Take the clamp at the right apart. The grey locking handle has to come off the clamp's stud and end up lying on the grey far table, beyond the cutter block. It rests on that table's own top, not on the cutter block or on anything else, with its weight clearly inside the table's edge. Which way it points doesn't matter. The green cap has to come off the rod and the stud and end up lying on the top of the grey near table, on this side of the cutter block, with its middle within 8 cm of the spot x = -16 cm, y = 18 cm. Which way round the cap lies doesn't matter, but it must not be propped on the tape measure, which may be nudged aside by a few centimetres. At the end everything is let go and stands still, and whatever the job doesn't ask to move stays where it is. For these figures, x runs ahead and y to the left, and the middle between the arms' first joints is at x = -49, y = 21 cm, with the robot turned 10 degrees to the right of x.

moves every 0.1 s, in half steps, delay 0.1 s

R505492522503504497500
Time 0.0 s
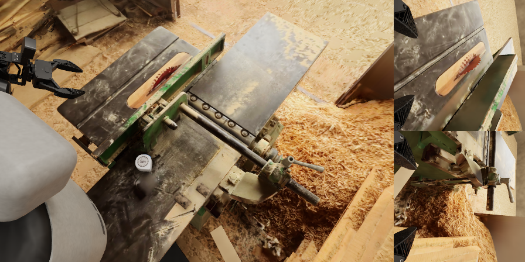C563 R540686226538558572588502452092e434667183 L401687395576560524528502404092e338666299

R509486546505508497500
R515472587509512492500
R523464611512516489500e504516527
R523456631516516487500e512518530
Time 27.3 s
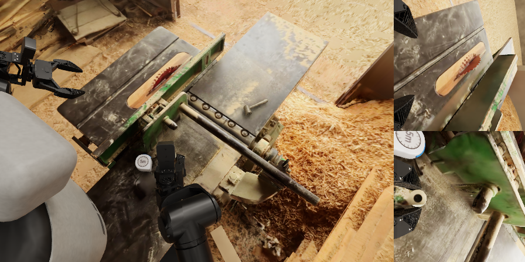C563 R479707331495571570600500506031e505660210 L401687395576560524528502404092e338666299

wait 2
R500498500500500500526
R500496500500500500526
R500496500500500500523
R503500497498500499510
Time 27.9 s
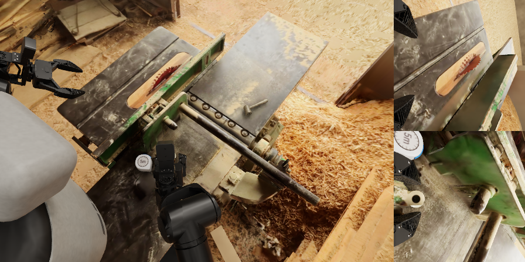C563 R478706332495571571600501506050e505660210 L401687395576560524528502404092e338666299

R502484494
R504466495
R507436482
R507418462
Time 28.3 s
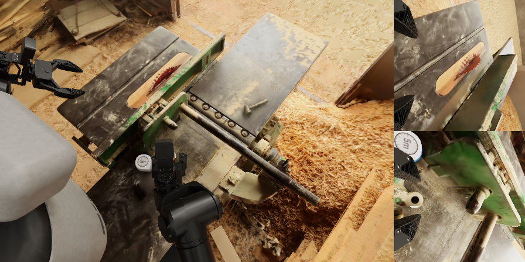C563 R478701330494571570600501507055e506659210 L401687395576560524528502404092e338666299

R513416452
R516424449
R514446460
R511464473
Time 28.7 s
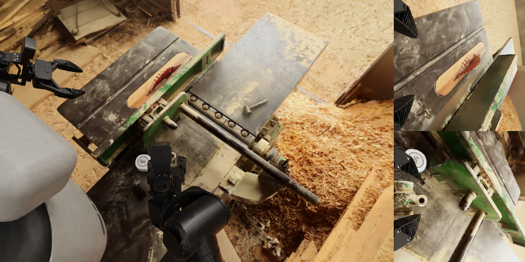C563 R478685321494571570600502507055e510654207 L401687395576560524528502404092e338666299

R507484485
R507496495
R504502498
R504504498
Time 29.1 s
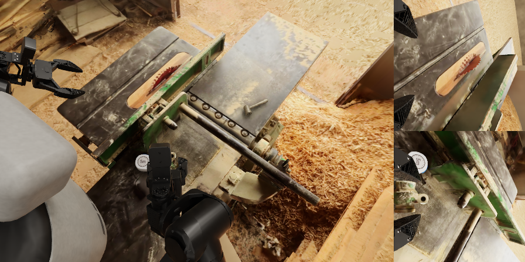C563 R479681319495571571600501506055e511652206 L401687395576560524528502404092e338666299

R503504497
R503504497
R503504497
R503504497
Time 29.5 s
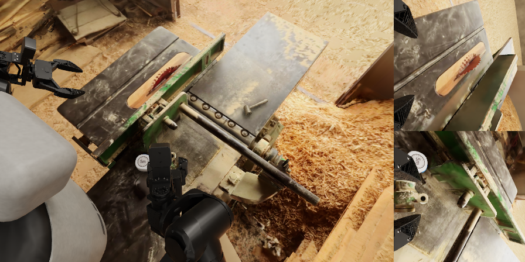C563 R479681319495571571600501506055e511652206 L401687395576560524528502404092e338666299

R503504497
R503504497
R503502497
hold
